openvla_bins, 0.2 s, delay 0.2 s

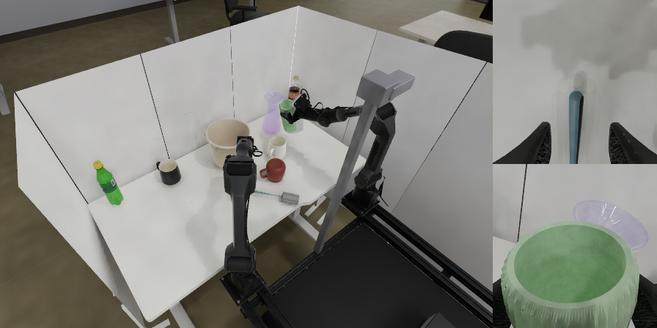R 194 -258 1375, -65 -28 71, 63 -72 29, 72. L -5 75 1266, 0 70 71, 18 -70 69, 38. Camera 1049, 0 -69 -72

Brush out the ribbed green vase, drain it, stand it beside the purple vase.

132 137 144 115 121 139 81 128 128 128 128 128 128 101
